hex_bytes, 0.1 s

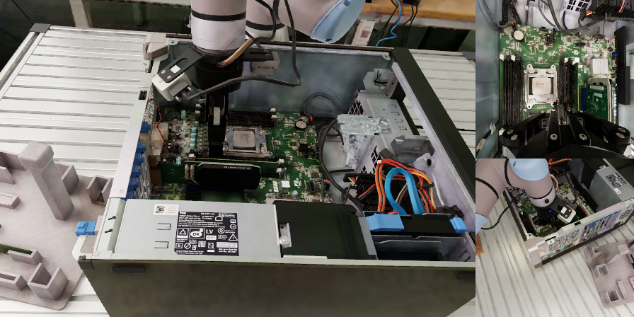R -2 447 438, 1 98 -20, 2 -21 -98, 14. Camera 492, 6 73 68, 100 -8 0

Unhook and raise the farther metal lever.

7FF80680B800800800D86
